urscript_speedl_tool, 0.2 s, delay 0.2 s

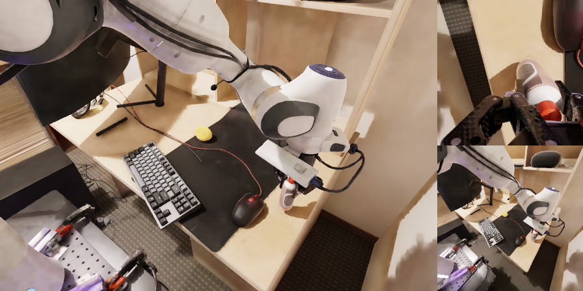R 192 524 424, -2 100 0, -63 -1 78, 40. Camera 619, -1 65 76, 100 1 0

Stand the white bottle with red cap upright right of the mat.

speedl(in_tool([0.000, 0.000, 0.010, 0.00, 0.00, 0.00]), a=5)
rq_move(251)
